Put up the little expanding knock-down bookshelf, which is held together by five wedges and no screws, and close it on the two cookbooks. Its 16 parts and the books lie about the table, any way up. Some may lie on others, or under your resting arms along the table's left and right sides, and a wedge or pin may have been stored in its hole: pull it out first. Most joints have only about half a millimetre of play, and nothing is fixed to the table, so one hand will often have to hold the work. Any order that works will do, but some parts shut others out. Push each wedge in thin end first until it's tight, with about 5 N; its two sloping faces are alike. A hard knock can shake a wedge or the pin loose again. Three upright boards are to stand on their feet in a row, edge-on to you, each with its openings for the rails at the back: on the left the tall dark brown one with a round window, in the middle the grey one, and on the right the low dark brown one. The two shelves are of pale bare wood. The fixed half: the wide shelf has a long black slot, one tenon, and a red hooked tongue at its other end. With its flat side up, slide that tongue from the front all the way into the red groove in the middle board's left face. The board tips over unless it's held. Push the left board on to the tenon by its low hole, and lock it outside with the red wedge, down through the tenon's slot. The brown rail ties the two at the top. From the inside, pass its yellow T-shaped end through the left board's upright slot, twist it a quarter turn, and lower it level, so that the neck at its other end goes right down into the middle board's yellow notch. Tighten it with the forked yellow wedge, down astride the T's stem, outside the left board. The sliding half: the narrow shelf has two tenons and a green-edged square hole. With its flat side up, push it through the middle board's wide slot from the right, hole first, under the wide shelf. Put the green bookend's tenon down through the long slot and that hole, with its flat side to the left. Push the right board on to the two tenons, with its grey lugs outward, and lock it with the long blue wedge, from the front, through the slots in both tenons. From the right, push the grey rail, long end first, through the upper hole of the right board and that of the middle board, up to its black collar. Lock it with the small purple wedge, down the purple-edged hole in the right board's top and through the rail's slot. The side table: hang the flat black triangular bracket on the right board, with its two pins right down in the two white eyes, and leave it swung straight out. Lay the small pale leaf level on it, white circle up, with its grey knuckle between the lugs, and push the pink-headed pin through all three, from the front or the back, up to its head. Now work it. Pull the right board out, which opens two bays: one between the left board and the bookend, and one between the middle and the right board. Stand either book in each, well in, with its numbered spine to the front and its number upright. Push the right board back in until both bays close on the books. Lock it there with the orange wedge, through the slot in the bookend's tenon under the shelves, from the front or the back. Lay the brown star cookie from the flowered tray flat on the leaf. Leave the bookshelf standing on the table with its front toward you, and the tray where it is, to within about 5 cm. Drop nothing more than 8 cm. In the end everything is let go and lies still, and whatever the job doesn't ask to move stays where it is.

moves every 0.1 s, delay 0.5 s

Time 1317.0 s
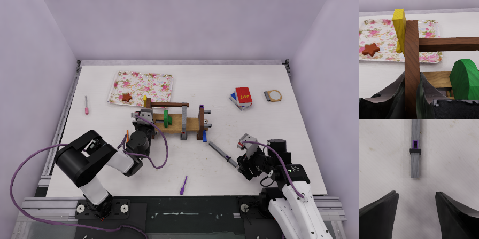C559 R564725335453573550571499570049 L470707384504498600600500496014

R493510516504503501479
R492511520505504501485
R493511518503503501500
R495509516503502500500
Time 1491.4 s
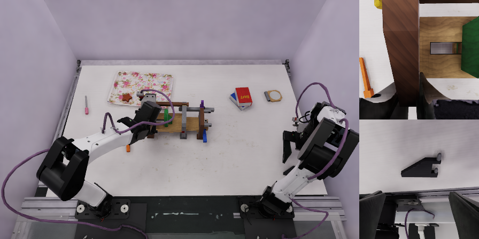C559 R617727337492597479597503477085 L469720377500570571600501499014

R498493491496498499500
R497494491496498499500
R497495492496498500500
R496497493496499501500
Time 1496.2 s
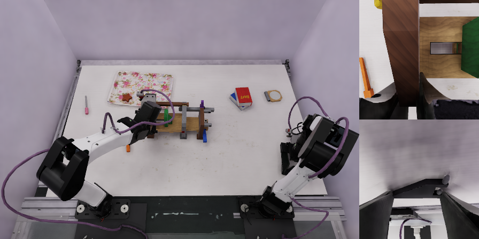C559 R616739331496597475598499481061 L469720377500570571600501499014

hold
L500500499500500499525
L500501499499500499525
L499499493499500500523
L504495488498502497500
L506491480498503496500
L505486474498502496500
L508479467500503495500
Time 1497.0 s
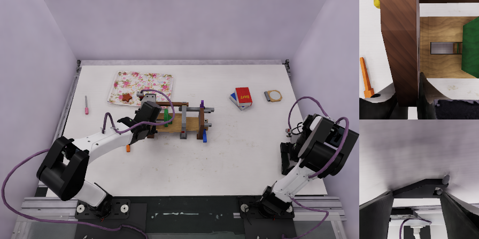C559 R616739331496597475598500481061 L467720377496570571600505502035

L511468469503503493500
R495485499499503501490 L522457470502503486500
R491470498498505502490 L531451469499503480500
R489465508501509501490 L536449483501502477500
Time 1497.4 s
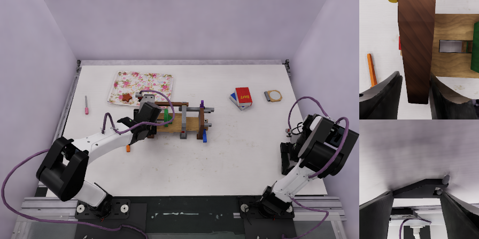C559 R616739331495597475598500481061 L466720375495571570600506502038

R492463521505512498490 L541446497505503474500
R492466531509514495490 L541445508509502474500
R491469534509515494490 L542445511511503473500
R488473535510515495490 L542444515513503473500
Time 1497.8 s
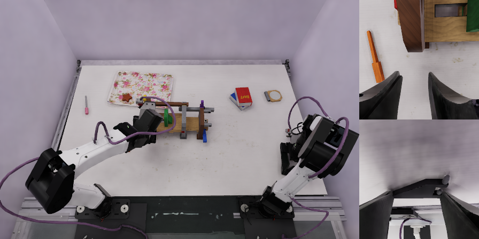C559 R615738330494596474598501481061 L468716363497574567600506497038

R488476536510515495490 L542444517514504473500
R488478537511516496490 L542442520516504473500
R488479538512515496490 L542440521517504472500
R484478543513516497490 L541439521518504472500
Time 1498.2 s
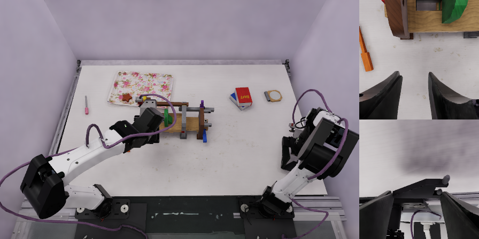C559 R613731335489597477596504472061 L474708360506574567600495497038

R481477546514517498490 L540439521518504472500
R479476550515518498490 L539438521518504472500
R477475551515519500490 L538438520518504472500
R475475551515519501490 L536439519518504473500
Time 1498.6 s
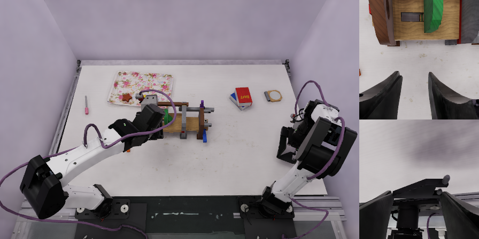C559 R609727345488598486591506460062 L480702363514569571599483497038

R474474553516519502490 L535440518518505473500
R481479542513515501490 L530446514515505477500
R480478542513514502490 L528448513515505477500
R478476542513515503490 L527451512515505478500
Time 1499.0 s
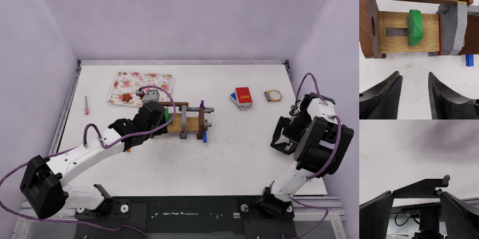C559 R602723355485599496585511449062 L485697368521561576596473495038

R473473547513515505490 L527450513516505477500
R478476541512512504490 L524455510514505479500
R476475540512512505490 L523458509513505480500
R474476540511513506490 L522458510514505479500
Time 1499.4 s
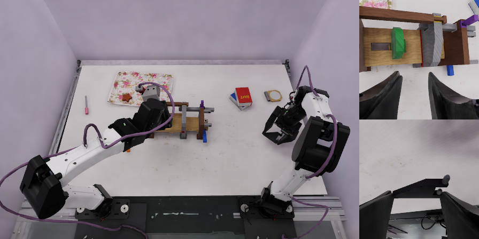C559 R595720364481598504579518441062 L489692371527553580593464493038

R469474543511514508490 L522457510515506478500
R475476538510511506490 L520460509513505480500
R472474537510511508490 L519458509513506480500
R471473536510511509490 L520456509514506480500
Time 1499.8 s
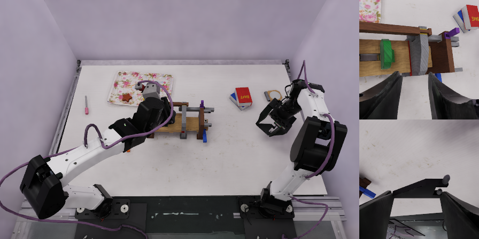C559 R587715372476596513570526434062 L492688374532544584589456489038

R465469540510512510490 L519456509515506479500
R472473535510510508490 L517459506514506481500
R469470534509509509490 L517458506514506481500
R468469532508510511490 L517456505515506480500
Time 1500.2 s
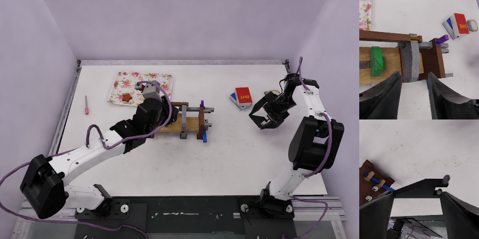C559 R580711378471594518563533429062 L495686376535538586586451486038

R463464535509511513490 L517455506516506479500
R470469531509509510490 L515457504515506481500
R466467528508508511490 L514456503515507480500
R465465528507508513490 L514454502516507480500
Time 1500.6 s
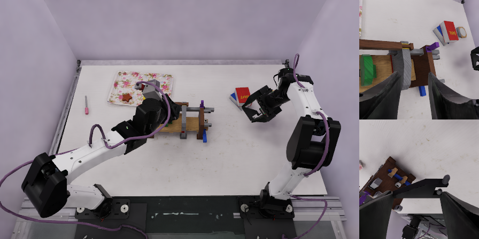C559 R571707384465591523554540426062 L497684378538530587582445483038

R459461529507508515490 L514454502517508479500
R467466526507507512490 L514456501515508481500
R464464523506506513490 L513459501515508482500
R463462522505507514490 L513461500514508483500
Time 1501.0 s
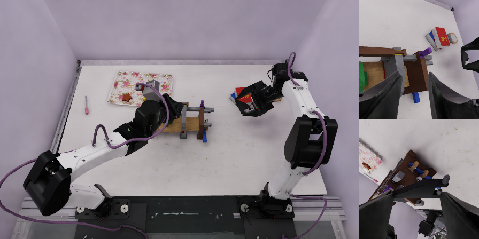C559 R562702389457586527543546422062 L499683380541522588577440479038

R457458523505507516490 L513465500514508483500
R465462520506505513490 L511466499513508485500
R462461518505504514490 L514465505512507485500
R461460517504504516490 L517464510512507485500
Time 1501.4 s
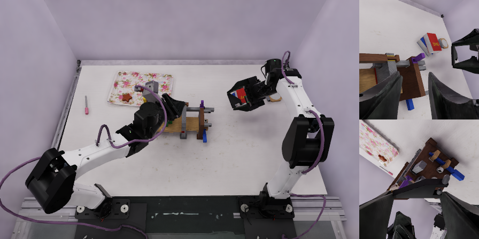C559 R552696393450581529534549420062 L501682381544514589572435474038

R456456516504505518490 L521466515512507485500
R464461515505504515490 L519461512513508486500
R461462511505502514490 L516449507514507486500
R464463510505501513490 L513438502515507485500
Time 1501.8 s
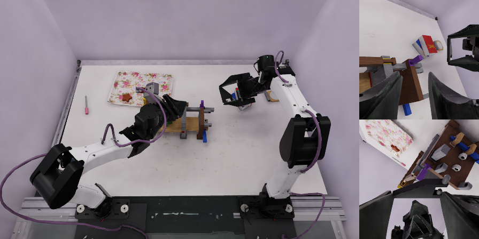C559 R544691395443577529526551418062 L503684382546510588569433472038

R463463509505501513490 L511435500516506485500
R467465509505501512490 L510439499515506486500
R470473506505500511490 L510442499514506486500
R476478506505500509490 L508446498513506487500
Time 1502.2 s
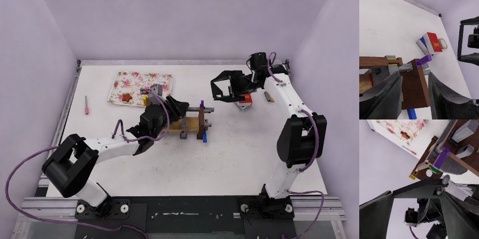C559 R534686397435570529517550415062 L505692386546512588569432473038

R480483505505500508490 L505455498511504490500
R483488504504500507490 L502470497507503493500
R484493502503500506490 L501485498504501496500
R484495501503500506490 L501498500
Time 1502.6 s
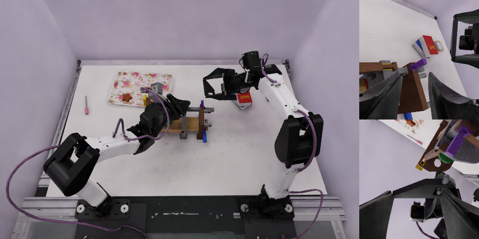C559 R526682397429565527512549414062 L506688387548508587566431470038

R484494501503499505490 L500505501
R485493501504499505490 L500508501
R487489502505499505490 L500509501
R490489503505500504490 L500508501
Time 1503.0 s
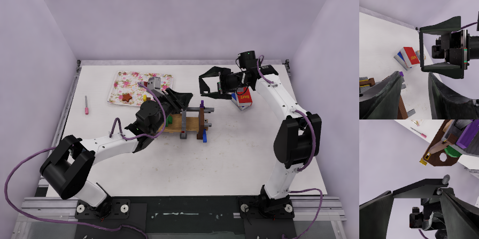C559 R522680397426562527510550414062 L508676386552494585558429460038

R491489503505500503490 L500508501
R491488503505500503490 L500508501
R491488502505500503490 L500508501
R491488502505500503490 L500508501
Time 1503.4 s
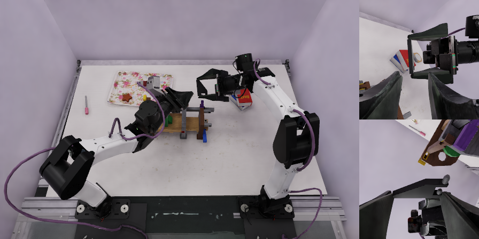C559 R520682396425561525509548413062 L508674386552492585556428459038

R493489502504500503490 L499507501
R496491501504500502490 L499505500
R499492501503500501490 L499504500
R500494500 L499504500
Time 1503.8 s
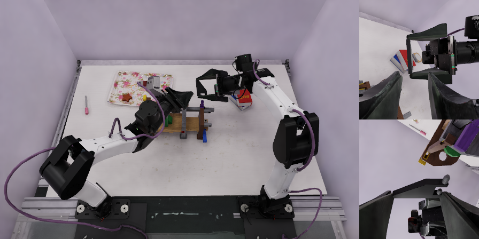C559 R519682396424560526509548413062 L508674386552492585556428459038

R501495499 L499503500
R501495499 L499503499
R501495499 L500502499
R501495499
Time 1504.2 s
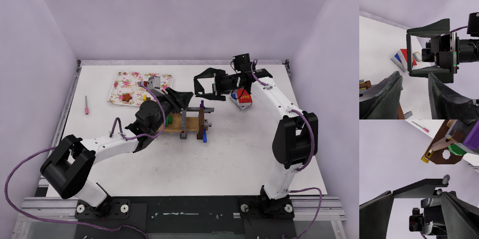C559 R517681397423558527508551414062 L508675387552493585557428459038

R501495499
R500496499
R500497499
hold
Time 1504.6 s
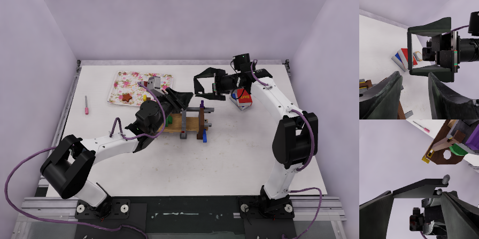C559 R517681397423557527508551414062 L508675387552493585557428460038

hold
hold
L506501508500501500485
L510501515500501500485
L512500518500501500489
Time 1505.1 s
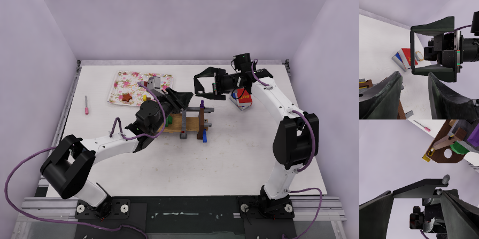C559 R517680397423557528508552415062 L508675387552494585557428460038

L513491521
L510481519504500497500
L509479518504501497500
L508482515504501497500
L507484514503501498500
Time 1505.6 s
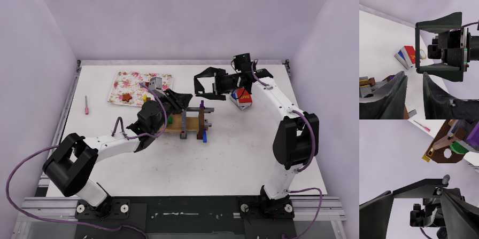C559 R517680397423557528508551415062 L509679388552497585559429462024

L508485513503501498500
L509485513503501498500
L509486513503501498500
R498499498 L507487510503502498500
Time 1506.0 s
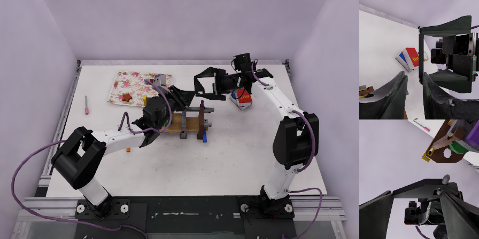C559 R518680397423557527508551415062 L512680392551497586559429462023

R496499496 L506487509502501498500
R495499495 L504487507502501498500
R495499495 L504487507502501498500
R495499495 L504487507503501498500
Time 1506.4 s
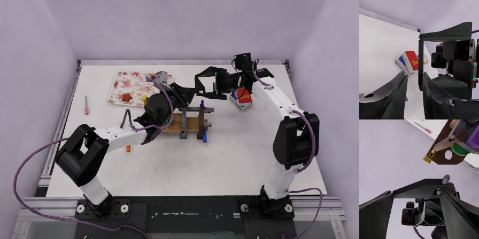C559 R519680398424558529507552415062 L513679395551497586559429462023

R495499495 L504487507503501498500
R495500495 L504487506503501498500
R495502493498497501490 L504489504502501498500
R494503491497497501490 L503490502
R494503491497497501490 L503490502
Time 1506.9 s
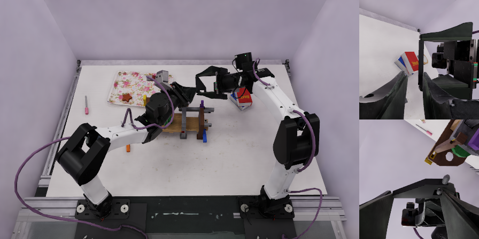C559 R519680398424558530506552415062 L514679396551497586559429462023

R500504497 L502494501
R510506507499504498490 L501496500
R514506511500506497490 L500497499
R513506510500506497490 L500497499
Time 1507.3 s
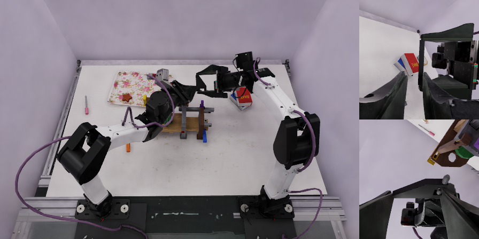C559 R518679398423556529507553416062 L514677397551495586558428462023

R508506508500504497490 L499498500
R504505505500503498490 L499498500
R502505503
R501504502
